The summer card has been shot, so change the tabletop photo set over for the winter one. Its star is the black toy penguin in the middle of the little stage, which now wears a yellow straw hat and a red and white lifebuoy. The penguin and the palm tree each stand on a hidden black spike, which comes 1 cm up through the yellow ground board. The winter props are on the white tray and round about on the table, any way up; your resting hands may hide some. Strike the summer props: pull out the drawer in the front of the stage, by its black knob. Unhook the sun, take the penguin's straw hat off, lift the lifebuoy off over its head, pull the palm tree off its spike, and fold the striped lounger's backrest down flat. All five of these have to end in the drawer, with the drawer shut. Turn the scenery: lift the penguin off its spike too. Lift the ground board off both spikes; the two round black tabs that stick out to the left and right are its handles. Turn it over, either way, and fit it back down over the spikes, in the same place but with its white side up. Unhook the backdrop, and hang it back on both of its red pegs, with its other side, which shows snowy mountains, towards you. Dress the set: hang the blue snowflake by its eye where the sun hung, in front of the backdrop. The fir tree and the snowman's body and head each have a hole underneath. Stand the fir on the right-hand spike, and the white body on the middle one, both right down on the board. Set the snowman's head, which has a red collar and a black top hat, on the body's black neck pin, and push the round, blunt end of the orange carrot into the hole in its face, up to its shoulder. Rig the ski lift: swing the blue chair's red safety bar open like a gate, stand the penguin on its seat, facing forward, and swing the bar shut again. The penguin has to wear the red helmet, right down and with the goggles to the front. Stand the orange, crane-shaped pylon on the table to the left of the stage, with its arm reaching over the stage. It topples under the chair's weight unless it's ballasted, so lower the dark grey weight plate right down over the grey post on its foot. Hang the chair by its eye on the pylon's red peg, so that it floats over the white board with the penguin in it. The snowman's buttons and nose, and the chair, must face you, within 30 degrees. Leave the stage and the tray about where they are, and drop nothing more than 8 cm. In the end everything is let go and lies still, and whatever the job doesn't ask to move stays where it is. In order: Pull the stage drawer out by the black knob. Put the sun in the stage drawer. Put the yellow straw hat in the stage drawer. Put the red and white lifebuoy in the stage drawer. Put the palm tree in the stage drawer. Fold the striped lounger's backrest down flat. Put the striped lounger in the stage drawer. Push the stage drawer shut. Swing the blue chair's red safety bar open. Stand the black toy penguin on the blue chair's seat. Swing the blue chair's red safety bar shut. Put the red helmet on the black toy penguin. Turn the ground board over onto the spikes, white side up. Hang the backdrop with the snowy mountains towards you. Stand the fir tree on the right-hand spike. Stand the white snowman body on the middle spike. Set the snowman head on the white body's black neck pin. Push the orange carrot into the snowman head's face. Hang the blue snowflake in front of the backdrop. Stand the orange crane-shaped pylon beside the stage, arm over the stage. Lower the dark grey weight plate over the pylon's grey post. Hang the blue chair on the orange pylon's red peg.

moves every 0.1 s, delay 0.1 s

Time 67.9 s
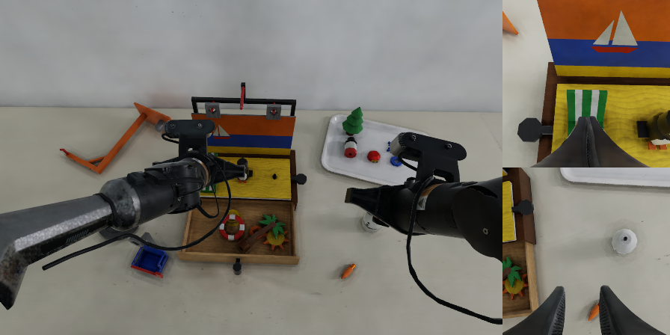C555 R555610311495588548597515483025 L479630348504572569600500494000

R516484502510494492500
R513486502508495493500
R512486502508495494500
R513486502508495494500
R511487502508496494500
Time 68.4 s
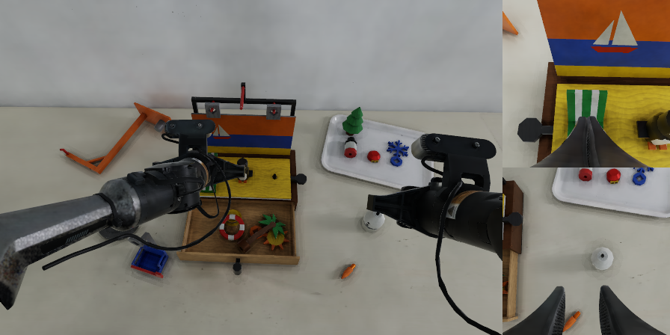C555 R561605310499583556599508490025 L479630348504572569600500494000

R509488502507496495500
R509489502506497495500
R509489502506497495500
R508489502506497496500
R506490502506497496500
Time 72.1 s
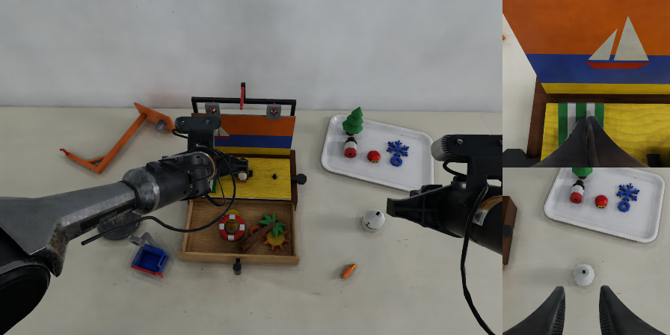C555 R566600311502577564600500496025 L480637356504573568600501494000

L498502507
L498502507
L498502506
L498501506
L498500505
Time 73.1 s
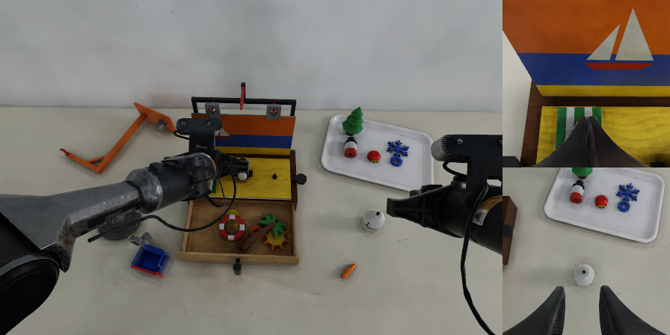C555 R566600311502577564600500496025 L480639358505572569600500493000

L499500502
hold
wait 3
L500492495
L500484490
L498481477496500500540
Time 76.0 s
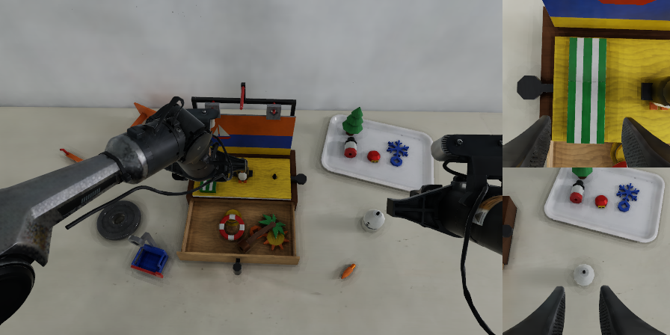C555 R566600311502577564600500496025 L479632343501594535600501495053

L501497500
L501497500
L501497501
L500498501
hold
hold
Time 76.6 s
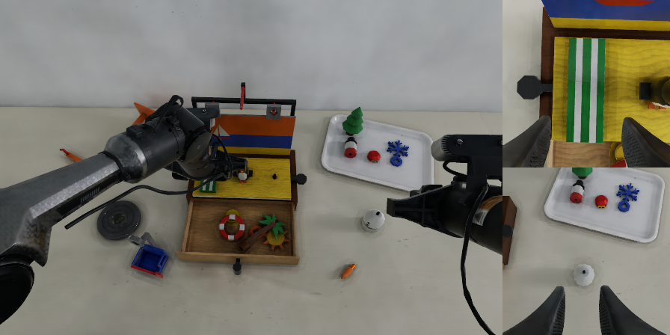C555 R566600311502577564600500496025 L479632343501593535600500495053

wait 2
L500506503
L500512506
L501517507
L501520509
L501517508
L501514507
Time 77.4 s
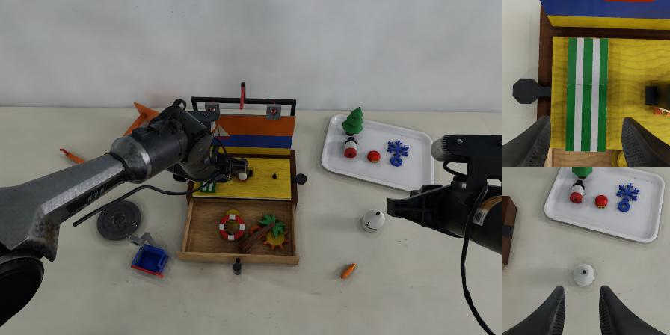C555 R566600311502577564600500496025 L479636344501594535600501495053

L502512507
L502512507
L502511506
L501510506
L501509506
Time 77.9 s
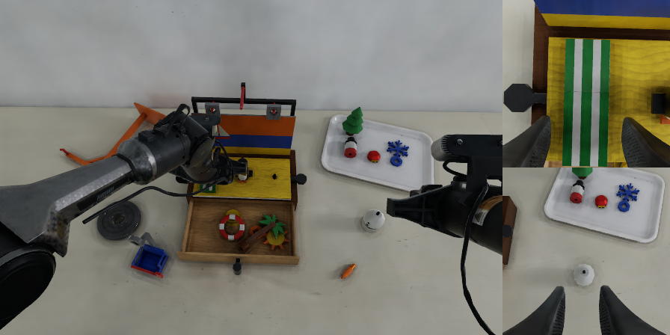C555 R566600311502577564600500496025 L479639345501594535600500495053

L501508505
L501508505
L501507505
L500505504
L500504504502500499494
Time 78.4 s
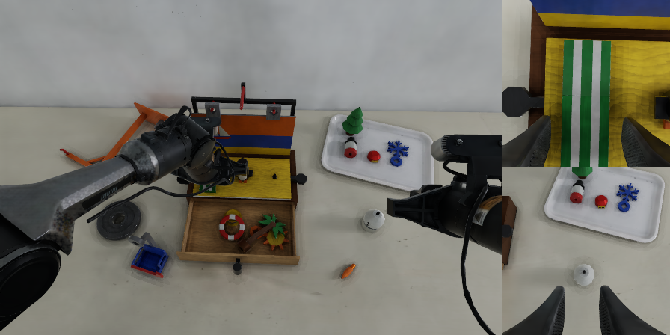C555 R566600311502577564600500496025 L479641346501594535600500495053

L501504504502500499494
L500504503501501500489
L499505500500501501489
L498505499500500501489
L499504499500500501489
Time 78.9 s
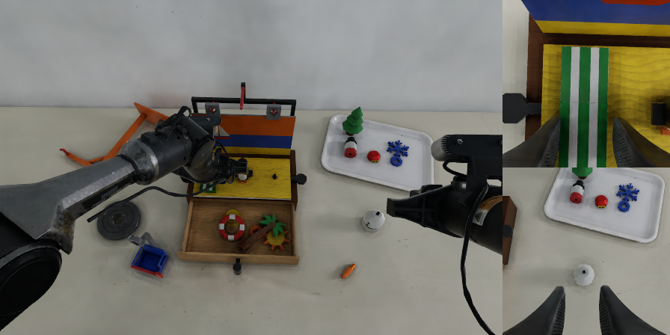C555 R566600311502577564600500496025 L479641347503593536600499495037

L500503499499500500489
L500502499499500500489
L500502499499500500494
L500502499499500500494
L500502499499500500494
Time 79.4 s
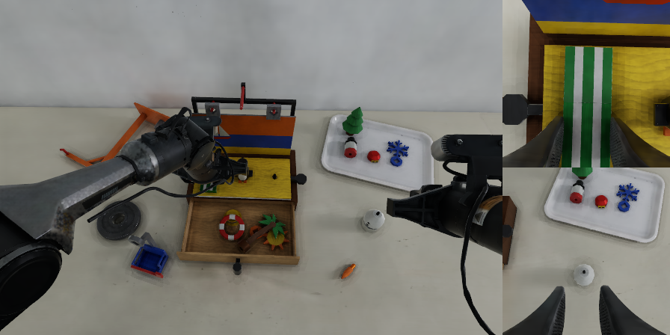C555 R566600311502577564600500496025 L479641347502593536600500494034

L500502499499500500505
hold
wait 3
L500493499
L500485498
L499484487
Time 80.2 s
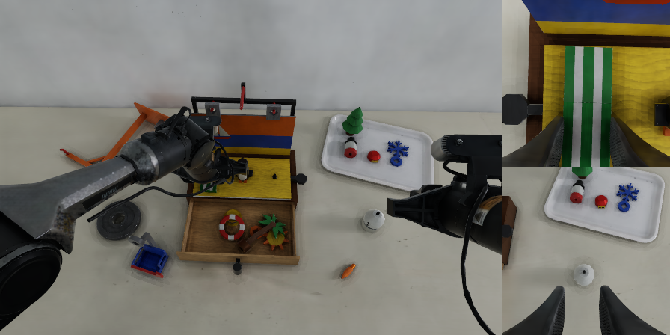C555 R566600311502577564600500496025 L479641347502593536600500494034

L498483478
L497485467
L500487461503500498500
L503489464504501498500
L504490465505501498500
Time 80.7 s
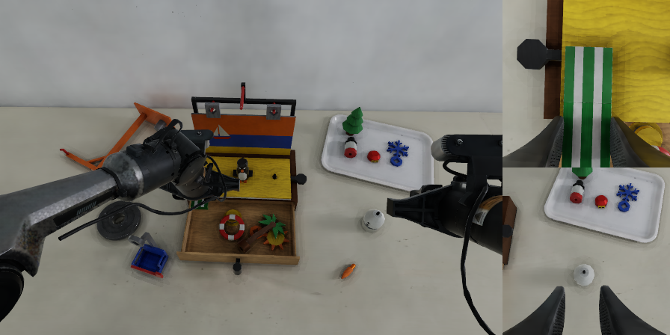C555 R566600311502577564600500496025 L475640337500595532600501496034

L504490464505501498500
L504490470505501498500
L507492475504501498500
L510495479503502498500
L510497487503502498500
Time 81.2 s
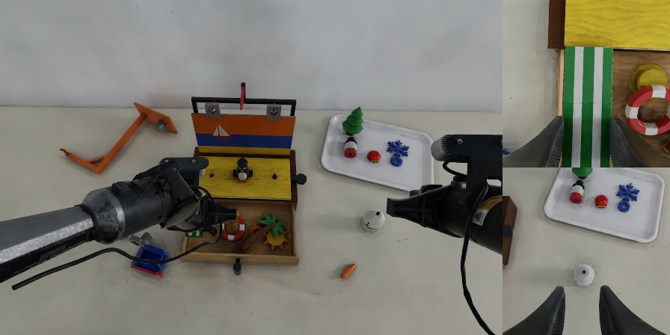C555 R566600311502577564600500496025 L474641322500595532600502496034

L510499494504501498500
L508503500504501498500
L507509501504501498500
L505514501503502498500
L505515501502502498500
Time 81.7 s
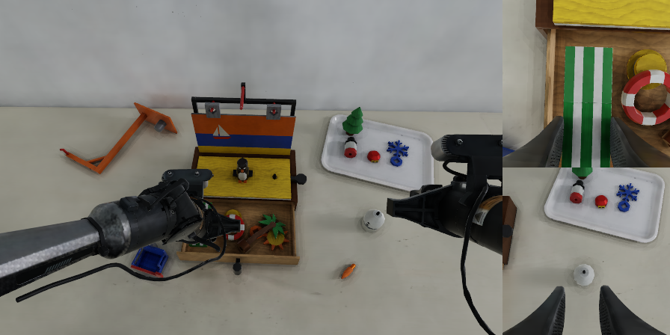C555 R566600311502577564600500496025 L476645318500594533600501496034

L505512501502502498500
L505505502503501499500
L504502502503501499500
L504502502503501499500
L504503501502502498500
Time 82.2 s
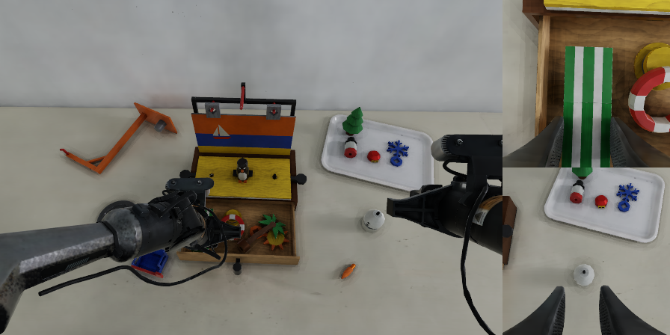C555 R566600311502577564600500496025 L476651318500594533600501496034

L504504500502502498500
L504503501502502499500
L504503501
L503503500
L503502499
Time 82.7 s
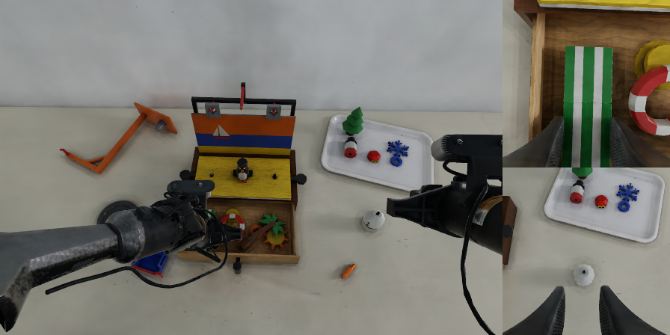C555 R566600311502577564600500496025 L477653318501594534600500496034

L503502498
L503502498
L503502498
L503502498
L503502498
L502502497
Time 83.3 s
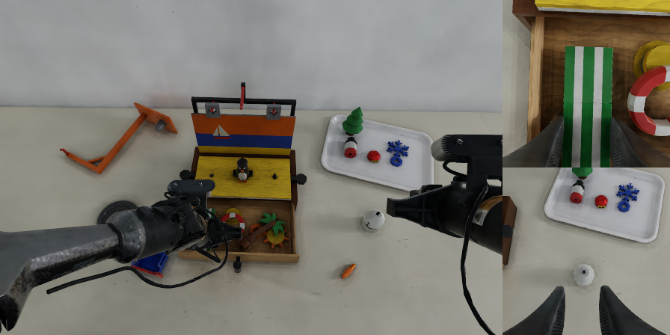C555 R566600311502577564600500496025 L477653319502594535600500496034

L502502497
L502501497
L501501497
L501501498
L501501498
L500501498500500500514
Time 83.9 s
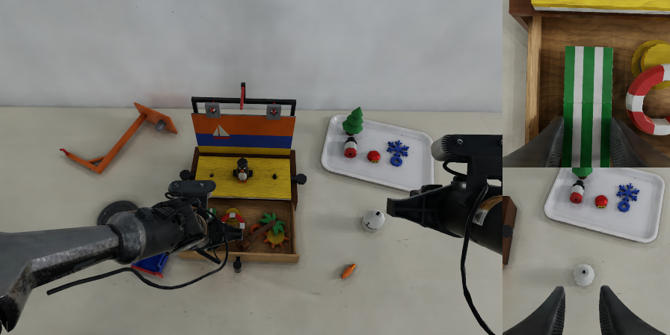C555 R566600311502577564600500496025 L477653319502594535600500495034

L500501498500500500508
hold
L500494504
L500494504
L500495504
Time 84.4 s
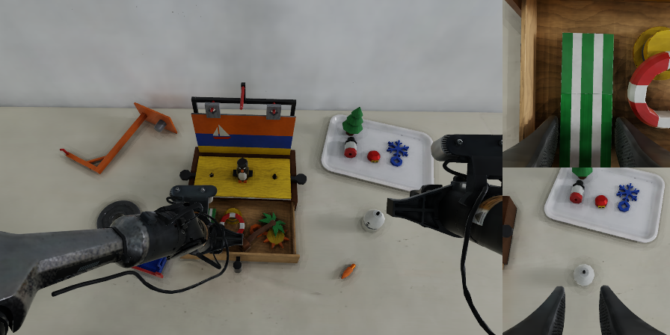C555 R566600311502577564600500496025 L477655317502594534600500494042

L500495503
L500486500
L500477497
L500473492
L500474487
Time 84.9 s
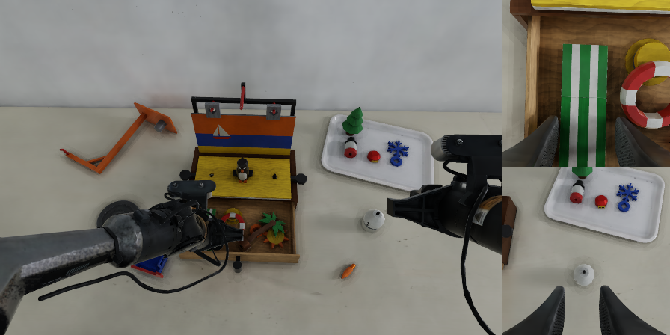C555 R566600311502577564600500496025 L478650318503593536600499495042

L509479479501500501494
L516485472503500501494
L522490467505500501494
L522493466506499501500
L519494470506499501500
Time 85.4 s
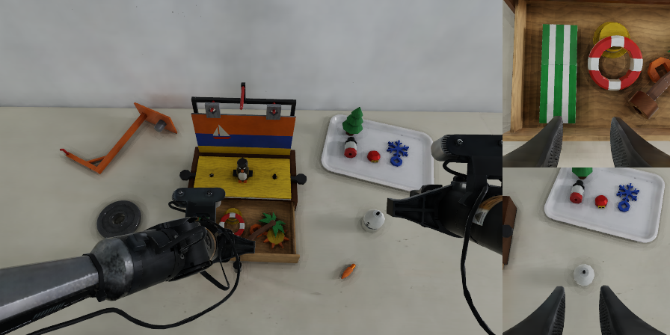C555 R566600311502577564600500496025 L484642309505591541600498493035

L516495474505498501500
L512496479504498501500
L509496482504498502500
L506497485503499502500
L504498488502499502500
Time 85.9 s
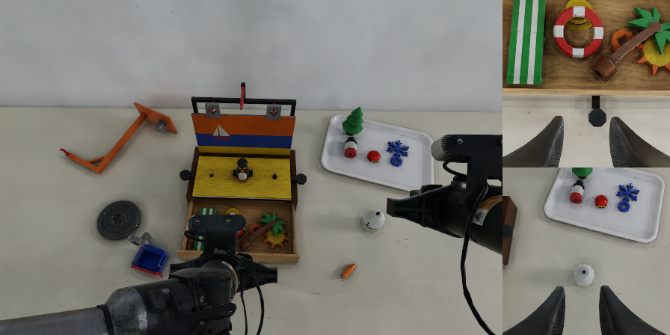C555 R566600311502577564600500496025 L492640299505588547600497494034

L502499491
L501501494502499502500
L501504497
L501507498
L501509498502499502500
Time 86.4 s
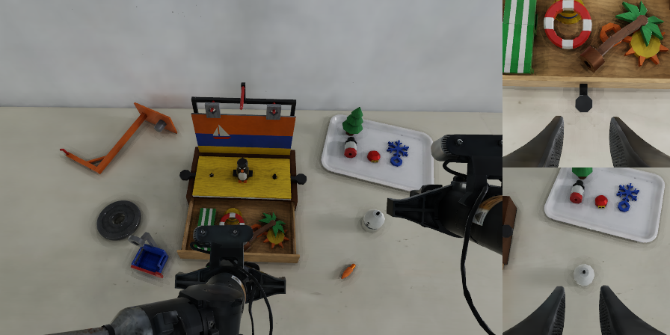C555 R566600311502577564600500496025 L495639296506587549600497494034

L501509498
L499506499
L498505499
L497505499
L497505498
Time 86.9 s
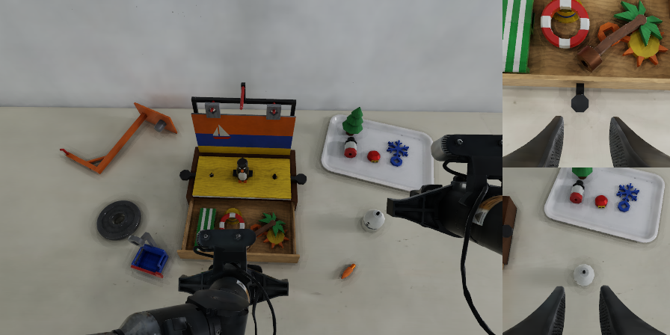C555 R566600311502577564600500496025 L496640296505586551600497495034

L497505498
L498504498
L498503499
L498501500
hold
hold
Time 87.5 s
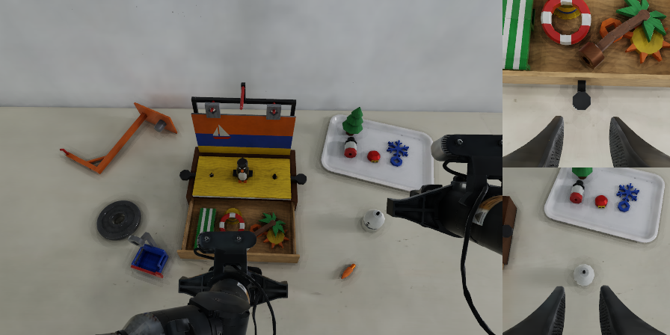C555 R566600311502577564600500496025 L495641295504586551600498495034

hold
L498505505
L498510510
L498514513
L500515513
L502511511
L503509509
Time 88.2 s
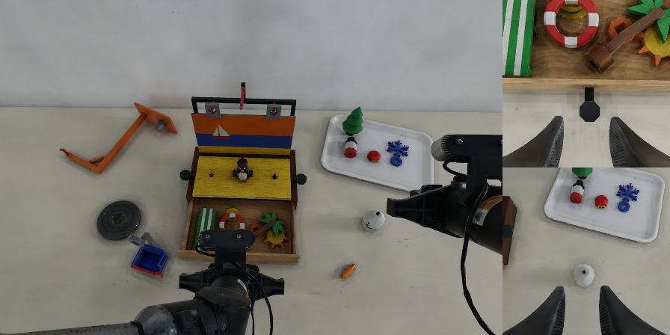C555 R566600311502577564600500496025 L494646298502586551600501494034

L503508508
L503507507
L504506507
L504505506
L504505506
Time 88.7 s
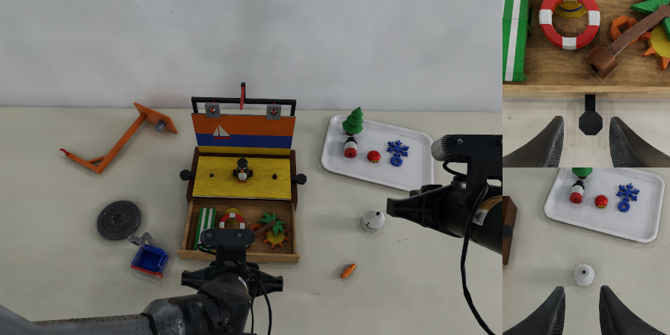C555 R566600311502577564600500496025 L494650300502586551600501494034

L504504506
L504503506
L505501505
L505499504
L505498504501500497495
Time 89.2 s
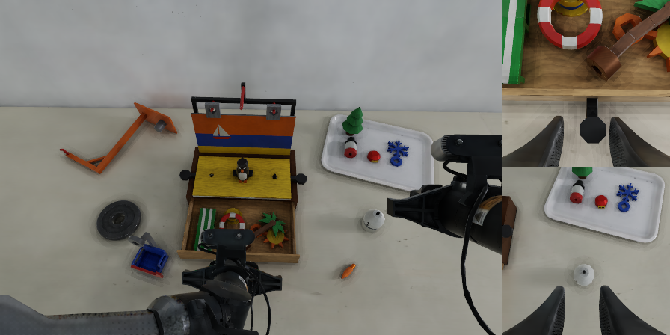C555 R566600311502577564600500496025 L494652301502586551600501494034

L505498504501500497495
L505498503500500497492
L503499502500499498492
L502499502500499499492
L502499501500500499492
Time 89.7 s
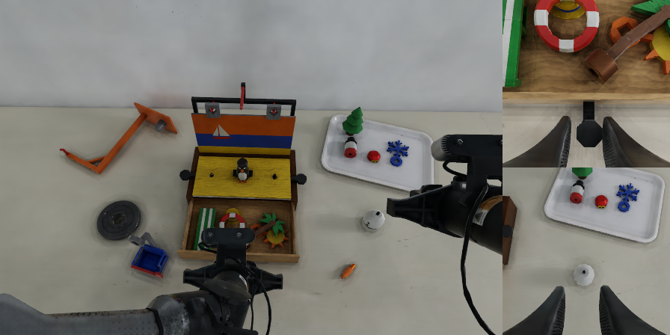C555 R566600311502577564600500496025 L494651301503586551600500494024

L502499501500500499492
L501500500500500500492
L501500500500500500493
L501499500500500500495
L500500500500500500495
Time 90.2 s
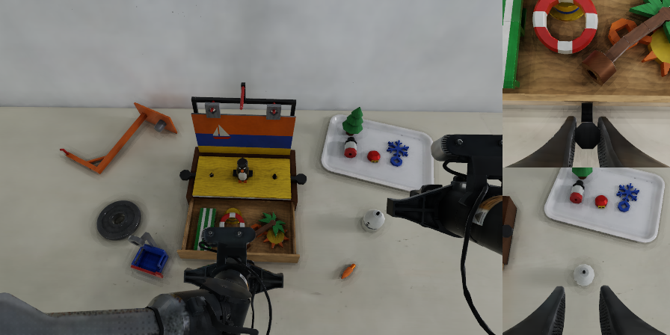C555 R566600311502577564600500496025 L495651302504586551600499494016

L500500500500500500506
hold
hold
hold
L500499512
L500499523
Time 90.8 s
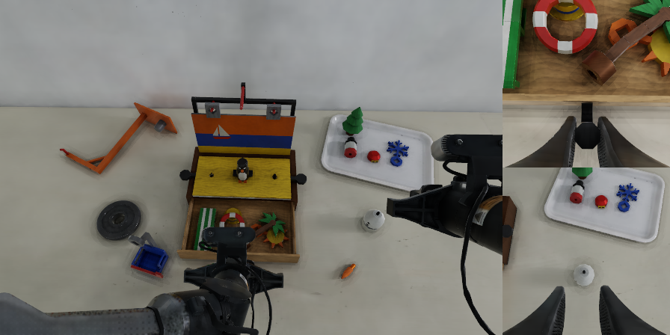C555 R566600311502577564600500496025 L495651302504586551600499494016

L501499532
L501499534
L501499534
L500499534
L500499531
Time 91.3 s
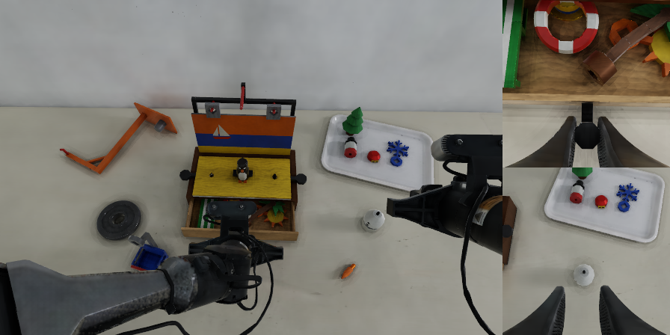C555 R566600311502577564600500496025 L495651315503586551600500495016

L500499527
L500499522
L500499514
L500499511
L500499510
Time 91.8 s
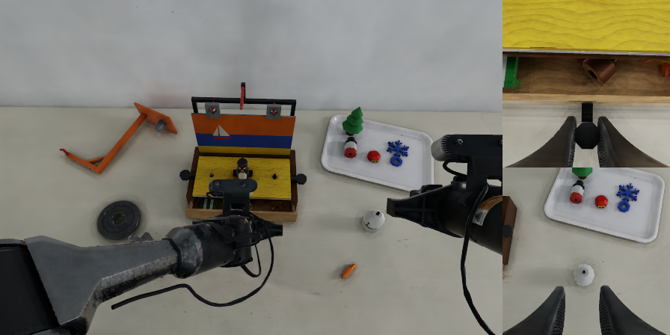C555 R566600311502577564600500496025 L496651325503586551600500495016

L499499510
L499499510
L500499509
L500499509
L499499509
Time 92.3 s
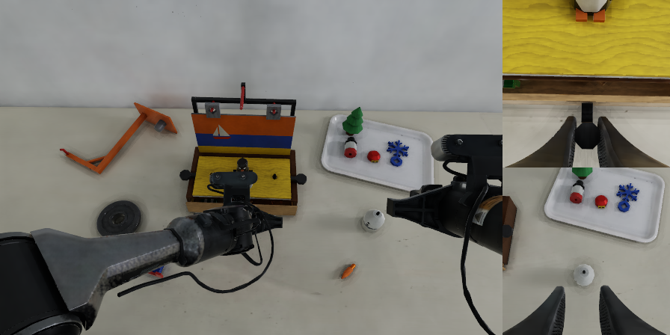C555 R566600311502577564600500496025 L496651329503586551600499495016

L500499506
L500499503
hold
hold
hold
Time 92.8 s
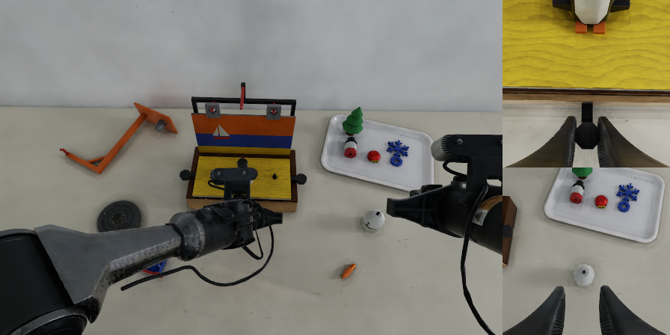C555 R566600311502577564600500496025 L496651330503586551600500495016

L499499501501500500518
L499499501501500500518
L500500500501500500510
hold
hold
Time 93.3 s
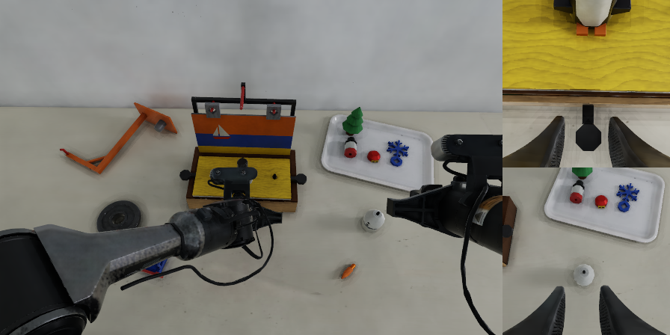C555 R566600311502577564600500496025 L496651331503586551600500495033

hold
L499492494
L499483488
L496477481498501500500
L496476475496501499500
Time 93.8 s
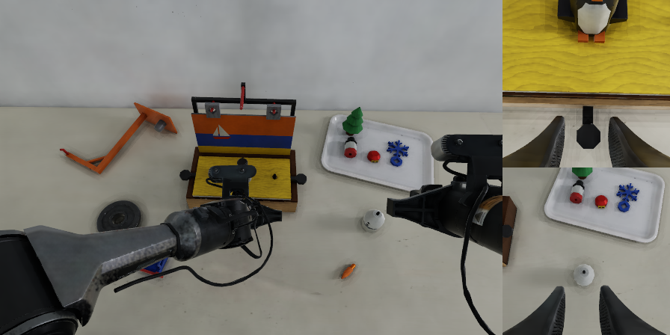C555 R566600311502577564600500496025 L496648330504585552600498495033

L492482465492503495495
L489488458489505491495
L493491455489507486492
L500490458492509482492
L510490463496509480492
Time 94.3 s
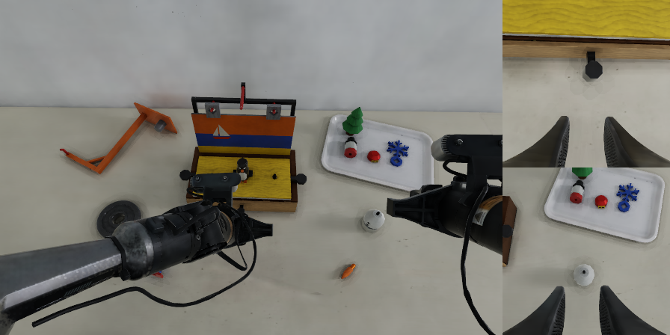C555 R566600311502577564600500496025 L493641317514589543599489491026

L517489466499509479492
L522492471503507480492
L523494474507506481492
L515499480509505485494
L508499488508503491495
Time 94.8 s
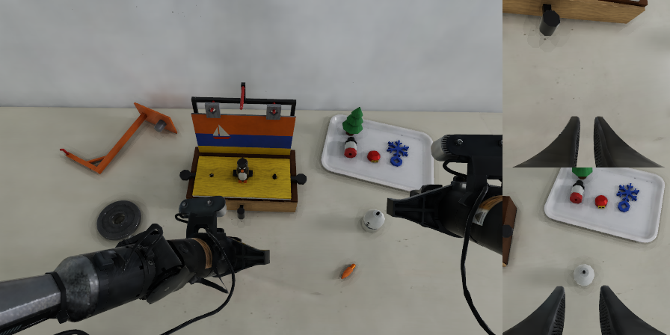C555 R566600311502577564600500496025 L498638304544581539590461481010

L504498494506499497495
L501499494509497499495
L487503495513493504500
L471507497516490509500
L457509500515488513500
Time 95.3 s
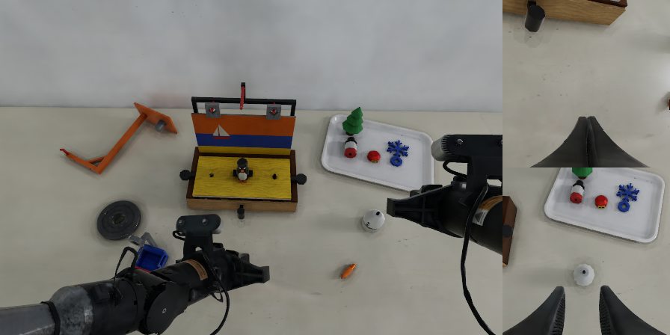C555 R566600311502577564600500496025 L499638301549574546587457477000

L453507501512489515500
L463504500508492512506
L463503498506493513500
L460503496505493513500
L462503495505494513500
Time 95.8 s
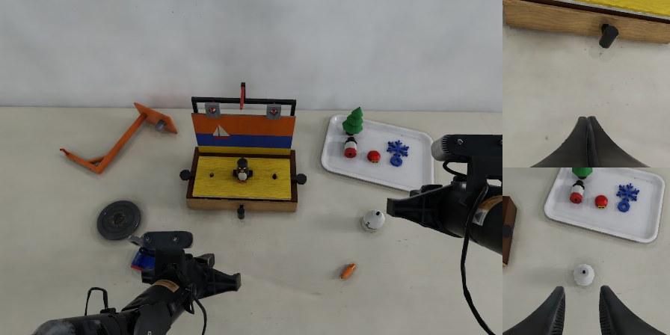C555 R566600311502577564600500496025 L481641302527571565596477486000

L465504495504494512500
L470503494503495511500
L473502494502495510500
L476502495501496508500
L481502495501497507500
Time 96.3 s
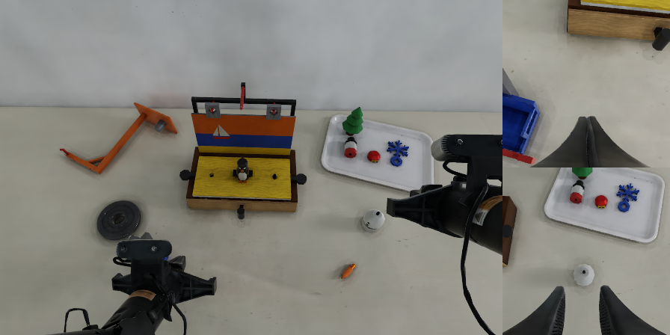C555 R566600311502577564600500496025 L469642301512570570599490493000

L486503497500498505500
L488504500500499504500
L490506501500499504500
L489507501500499504500
L489508502500499505500
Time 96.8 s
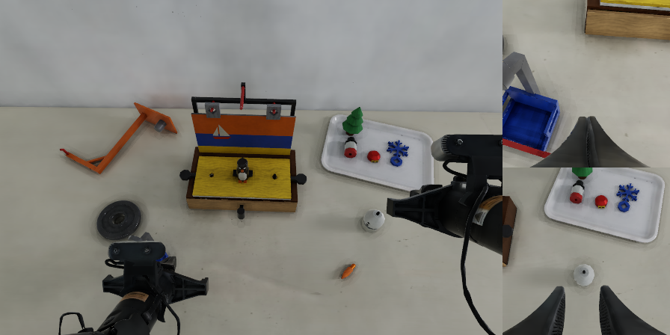C555 R566600311502577564600500496025 L465642301506570571600496495000

L489508502500499504500
L491507501500499503500
L493505499
L495504498
L495503498
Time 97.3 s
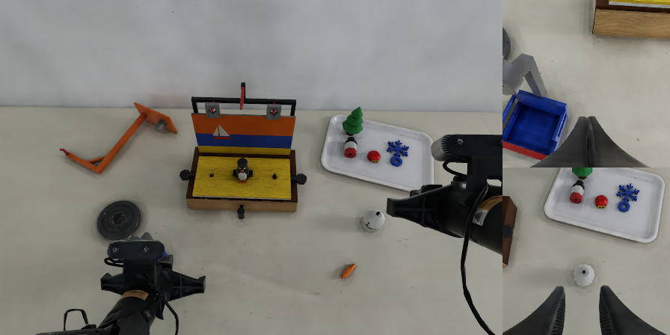C555 R566600311502577564600500496025 L463644303504570572600498496000

L495503498
L495504498
L496503498
L497502499
hold
hold
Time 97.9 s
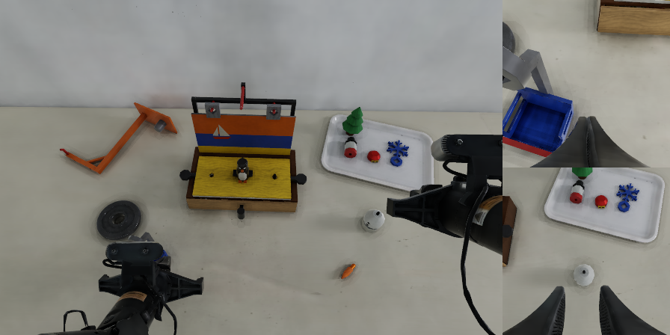C555 R566600311502577564600500496025 L462644302503570571600499496000

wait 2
L500505506
L500509512
L500511514
L502509515
L503505505
L501502495
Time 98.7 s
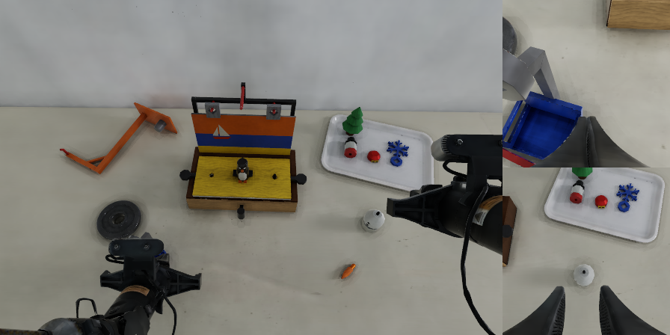C555 R566600311502577564600500496025 L460649305501571571600501497000

L497499487
L494500481
L492499480
L491498481
L489497483
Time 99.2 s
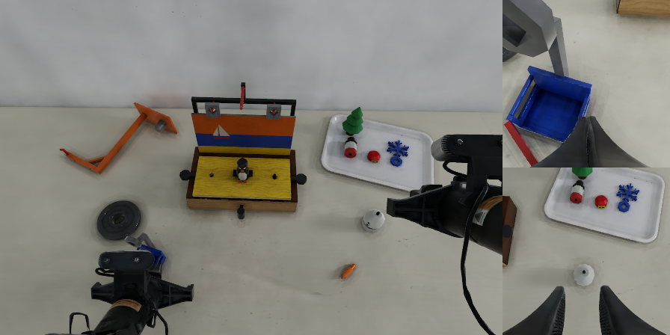C555 R566600311502577564600500496025 L456650300501571571600501498000

L487497485
L488497487
L490497489
L492497492
L497497495
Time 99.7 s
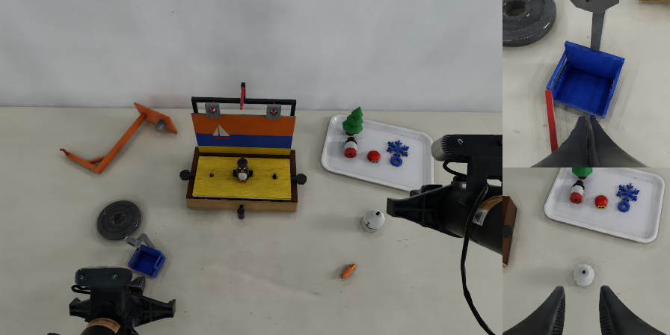C555 R566600311502577564600500496025 L449650294501571571600501498000

L498497496
L498497496
L497497495
L496497495
L496497495
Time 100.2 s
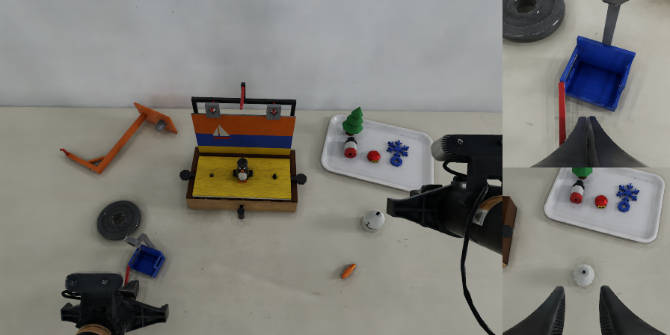C555 R566600311502577564600500496025 L447650292501570571600500498000

L499497496
L501497498
L502498499
L503498500
L503498500
